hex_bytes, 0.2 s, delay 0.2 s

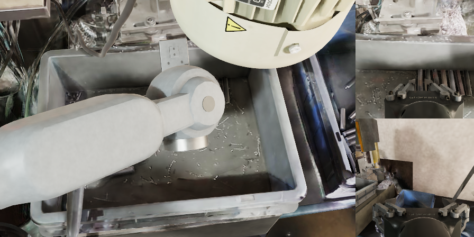R 644 440 158, -39 28 88, 91 0 41, 102. L -14 711 424, -7 83 56, 99 0 12, 21. Camera 730, 0 89 46, 100 0 0

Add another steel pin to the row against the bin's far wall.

8008008008008008000008048097F98037F6802DD1
